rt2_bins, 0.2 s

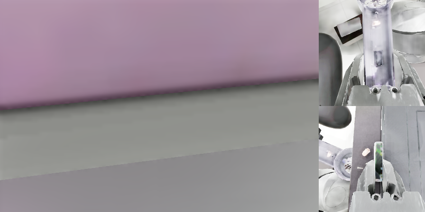R 152 148 22, 3 70 -71, 100 -1 3, 10. L 14 197 -33, 60 -26 -75, -39 -92 0, 38. Camera 636 -47 394, -82 19 -54, 23 97 0

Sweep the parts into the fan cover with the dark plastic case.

0 127 128 126 128 128 128 255 128 128 128 128 128 128 255
